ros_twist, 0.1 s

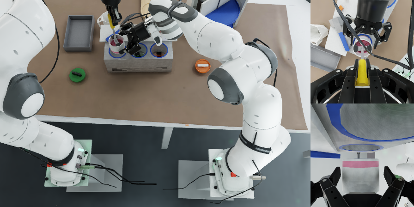R 464 179 168, -30 86 -41, -94 -33 0, 87. L 471 172 321, -3 7 -100, -88 -48 0, 18. Camera -187 -27 1094, 37 1 -93, 6 -100 1

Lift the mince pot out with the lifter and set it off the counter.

right_twist: {linear: {x: -0.001, y: -0.003, z: 0.001}, angular: {x: 0.00, y: 0.00, z: 0.00}}
right_gripper: {position: 0.088}
left_twist: {linear: {x: 0.000, y: 0.000, z: 0.000}, angular: {x: 0.00, y: 0.00, z: 0.00}}
left_gripper: {position: 0.000}
